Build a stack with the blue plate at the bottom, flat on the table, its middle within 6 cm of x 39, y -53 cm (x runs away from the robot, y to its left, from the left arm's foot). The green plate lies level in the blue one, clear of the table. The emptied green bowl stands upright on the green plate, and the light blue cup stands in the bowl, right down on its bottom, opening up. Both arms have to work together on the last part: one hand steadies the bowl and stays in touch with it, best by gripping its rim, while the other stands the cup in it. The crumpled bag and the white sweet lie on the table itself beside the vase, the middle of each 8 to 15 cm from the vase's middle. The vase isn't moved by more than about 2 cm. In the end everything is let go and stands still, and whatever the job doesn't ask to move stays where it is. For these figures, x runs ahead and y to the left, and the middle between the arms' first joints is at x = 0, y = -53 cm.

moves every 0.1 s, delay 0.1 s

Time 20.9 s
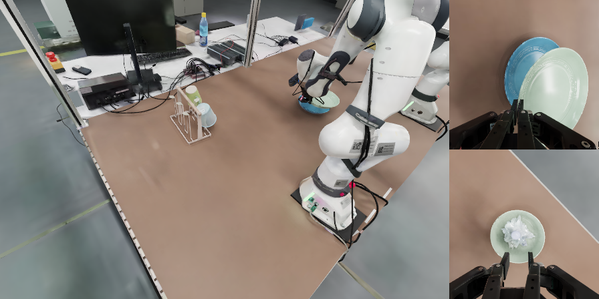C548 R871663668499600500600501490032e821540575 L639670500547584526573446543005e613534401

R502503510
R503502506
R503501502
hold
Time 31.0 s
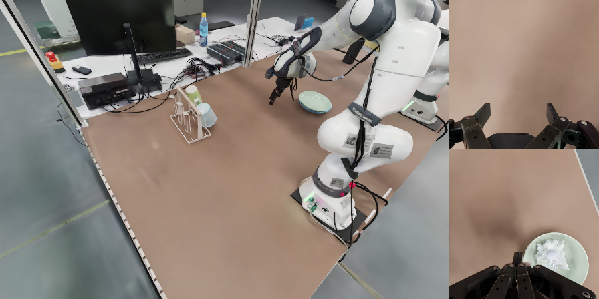C548 R854669673487599503594512532000e822542577 L586672498491599509557498582088e614535403

R501499503 L501496497
R500499503 L501498496
R500500503 L500500495
R500500502 L500501495
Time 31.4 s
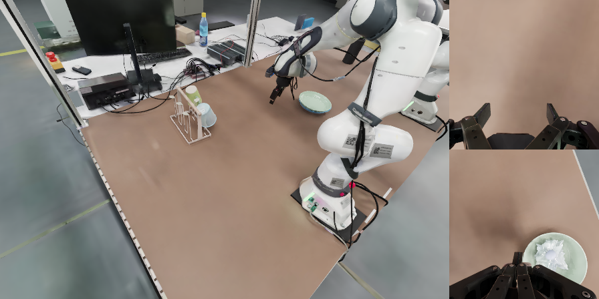C548 R854669674487599504594511532000e822542577 L586671498492599510557497582088e613534402

L500501496
hold
hold
R501502501
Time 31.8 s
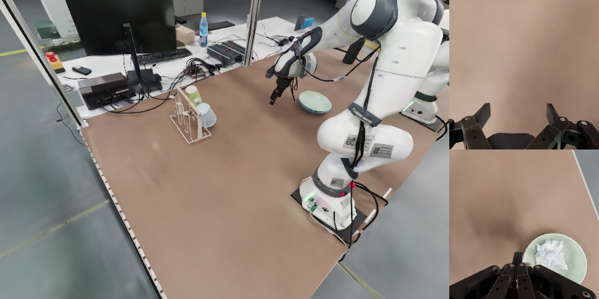C548 R854669674486599503594512532000e822542577 L586671497492599509557497582088e613534402

R501502501
R510501503500500499532 L490500497500498503500
R518499505500499498532 L481501494500496506500
R530501507499497495531 L461502485499490515500
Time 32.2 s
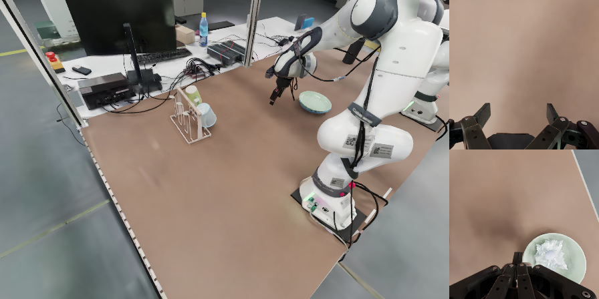C548 R855668674487599504594511532012e823542578 L584671497492599509556498583088e614534402

R538503509499495492520 L445503479499485523500
R538514510498493490508 L434503474501478532500
R534523510497492488500 L428504472503475538500
R522529508498493491500 L428501471505474543500
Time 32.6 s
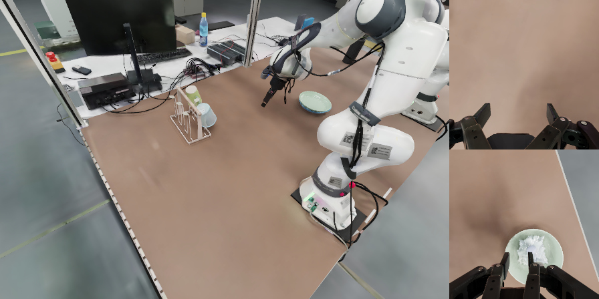C548 R866668675496600501593504535032e823544580 L565671487465594502538512592088e618535402

R513531508499494494500 L428498472506474546500
R507528507500496497500 L429492473508475549500
R505525506501497498500 L428485473509477551500
R504521506502497499500 L426478473511479554500
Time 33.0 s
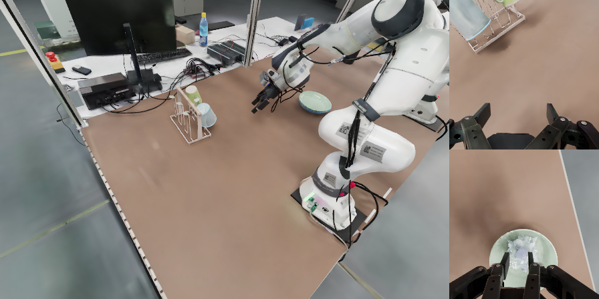C548 R868676676500600498593500537032e823549584 L546671473432573490503516599088e633543408

R503520506502497499500 L424472472512482555500
R501515506502497500500 L422469472513485555500
R500510506502497500500 L420467473513488555500
R500507506502497501500 L426470480511493548500
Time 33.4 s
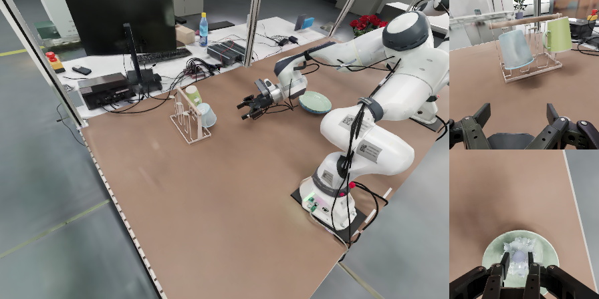C548 R869680676501600498593499538032e823550586 L525667457411538476474500597088e651564418

R500505506502497501500 L432474487509496542500
R500504506502497501500 L447481498507500532500
R499505505502497501500 L459487504505501523500e506576514
R499505505502498501468 L475492510503502515500e504553507
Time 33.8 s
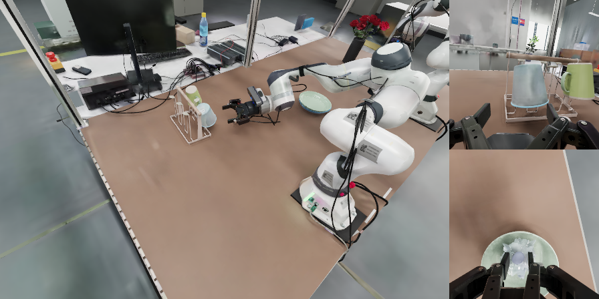C548 R869680676502600498592499539032e823551586 L509662449405509471470485594088e657587424

R500504503502499501468 L486493514502503509500
R500503502502499501468 L493494516502504506500
R500501501501500501480 L497495515502504504500
R499500501501500501480 L497495513502503504500
